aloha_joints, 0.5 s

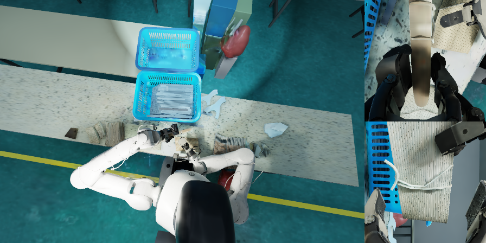R joints -3 -68 -33 -129 -127 15 77, 326 98 155, 74 67 5, -9 3 100, 108. L joints 129 17 -144 -129 -12 -15 -54, 339 164 176, 21 -48 -85, -91 -41 1, 22. Camera 299 81 1013, 17 3 -98, 15 -99 0
[2.246, 0.289, -2.517, -2.245, -0.210, -0.267, -0.946, 0.18, -0.059, -1.189, -0.578, -2.258, -2.219, 0.263, 1.337, 0.90]

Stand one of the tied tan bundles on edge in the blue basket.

[2.120, 0.250, -2.591, -2.210, -0.369, -0.170, -1.123, 0.00, 0.070, -0.905, -0.683, -2.360, -2.178, 0.286, 0.941, 0.50]
